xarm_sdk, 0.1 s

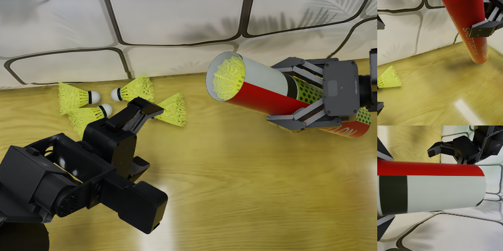R 387 -127 212, 17 94 -30, 98 -13 13, 66. L 355 62 191, 42 -59 -69, -66 33 -68, 89. Camera 152 27 844, 31 -4 -95, -11 -99 0
right.set_servo_cartesian([387.4, -127.0, 212.4, 155.8, -70.8, 105.3])
right.set_gripper_position(525)
left.set_servo_cartesian([354.5, 61.7, 190.7, -135.4, -14.4, -130.3])
left.set_gripper_position(713)

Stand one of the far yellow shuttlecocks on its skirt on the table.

right.set_servo_cartesian([386.6, -130.9, 225.0, 148.0, -75.1, 110.4])
right.set_gripper_position(196)
left.set_servo_cartesian([357.8, 69.9, 182.1, -136.7, -12.9, -124.5])
left.set_gripper_position(701)
